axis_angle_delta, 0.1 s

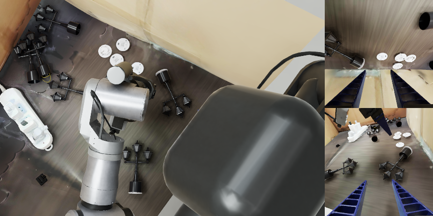R 155 -135 73, 86 32 -41, 25 -95 -20, 53. L 351 -124 91, 16 -31 -94, 95 30 6, 53. Camera 138 43 1121, 10 -14 -98, -80 -60 0

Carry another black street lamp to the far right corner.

right position: -1.7 -0.7 -0.6; rotation: -0.89 0.11 0.45 2.3; gripper: 5.3
left position: -2.7 -2.3 -1.1; rotation: -0.21 0.10 0.97 15.0; gripper: 5.3
